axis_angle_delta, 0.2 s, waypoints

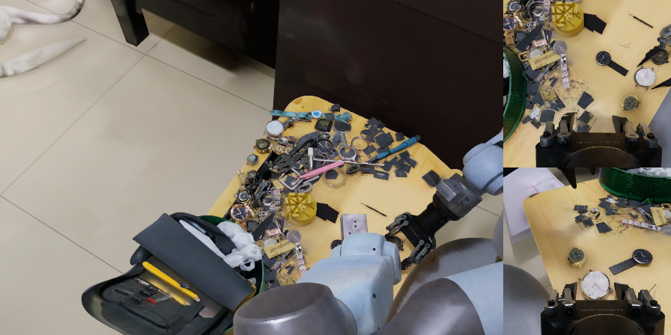R 235 14 13, 32 65 -69, 90 -44 0, 54. L 284 154 107, 16 -24 -96, -84 -55 0, 56. Camera 181 600 1149, 31 -46 -83, -83 -56 0

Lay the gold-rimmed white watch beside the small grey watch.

right position: -0.3 -0.3 1.0; rotation: -0.53 0.69 -0.50 0.1; gripper: 5.4
left position: 0.0 0.0 0.0; gripper: 5.7
